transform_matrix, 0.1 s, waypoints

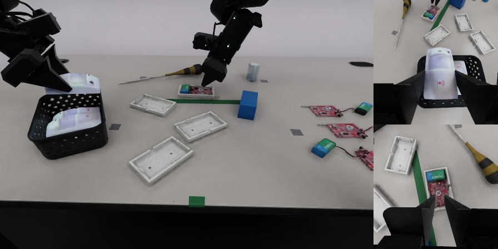R 450 -48 43, 11 42 -90, 97 -26 0, 22. L 306 269 105, 19 -53 -83, -92 -38 3, 60. Camera -98 2 293, 80 1 -60, 1 -100 0
right matrix: 0.230 0.967 0.111 0.450 0.869 -0.255 0.423 -0.048 0.437 0.000 -0.899 0.043; gripper: 0.022
left matrix: 0.330 -0.924 0.195 0.306 -0.757 -0.382 -0.531 0.269 0.564 0.028 -0.825 0.105; gripper: 0.060

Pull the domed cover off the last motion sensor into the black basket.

right matrix: 0.233 0.966 0.108 0.449 0.869 -0.257 0.422 -0.049 0.436 -0.004 -0.900 0.042; gripper: 0.021
left matrix: 0.346 -0.916 0.204 0.295 -0.754 -0.401 -0.521 0.283 0.559 0.027 -0.829 0.105; gripper: 0.045
